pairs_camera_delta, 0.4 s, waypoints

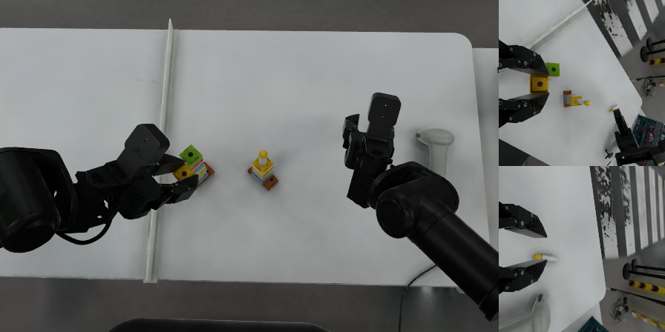R 246 -89 1157, 18 -45 88, 97 22 -9, 40. L -117 13 1012, 47 -16 87, 67 70 -24, 31. Camera 1155, 0 -31 -95

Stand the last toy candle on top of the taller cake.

R: position x=+15 y=-5 z=+10 rotation rx=+2.0 ry=+1.9 rz=+5.6 grip=+1 | L: position x=-3 y=-6 z=-3 rotation rx=+0.2 ry=+0.1 rz=-1.1 grip=-12
